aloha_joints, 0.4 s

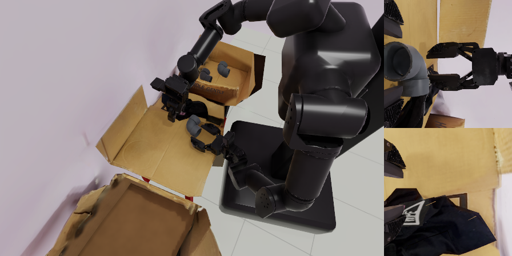R joints -67 -22 98 -81 -149 1 -70, 437 -54 116, 9 -8 -99, -36 -93 5, 43. L joints 2 27 -64 -69 12 -43 30, 323 17 116, 89 -44 -10, -45 -90 0, 72. Camera 231 543 1031, 11 -51 -86, -98 -21 0
[0.027, 0.467, -1.109, -1.211, 0.207, -0.744, 0.528, 0.88, -1.174, -0.387, 1.709, -1.415, -2.599, 0.017, -1.229, 0.52]

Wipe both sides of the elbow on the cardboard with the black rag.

[0.021, 0.459, -1.107, -1.200, 0.209, -0.746, 0.526, 0.20, -1.159, -0.369, 1.717, -1.362, -2.596, 0.039, -1.204, 0.29]
